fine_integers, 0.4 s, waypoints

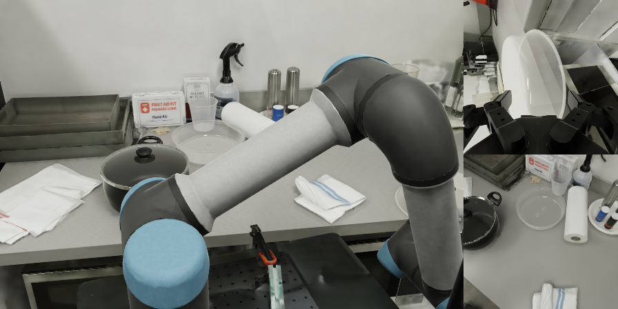R 434 -662 49, 70 -49 -52, -43 30 -85, 85. Camera -483 -68 734, 88 -4 -47, -5 -100 0
43396,-66173,4909,-11095,21321,-11938,8470

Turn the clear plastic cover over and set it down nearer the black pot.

44301,-66569,3046,-10188,19561,-13794,8494
